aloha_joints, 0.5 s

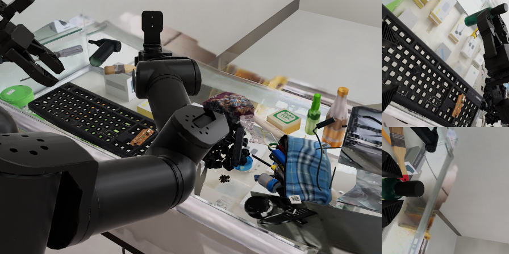R joints -68 -6 66 -61 -62 24 -12, 703 139 101, 76 56 -34, 59 -81 -2, 31. L joints 55 98 60 -118 70 43 -30, 463 264 112, 37 -55 -75, -83 -56 0, 54. Camera -152 -551 667, 67 45 -59, 56 -83 0
[0.967, 1.702, 1.048, -2.055, 1.223, 0.742, -0.530, 0.57, -1.184, -0.102, 1.145, -1.073, -1.079, 0.416, -0.216, 0.33]

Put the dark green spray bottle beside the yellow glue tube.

[0.967, 1.702, 1.048, -2.055, 1.223, 0.742, -0.530, 0.58, -1.181, -0.010, 1.197, -0.919, -1.058, 0.326, -0.181, 0.00]
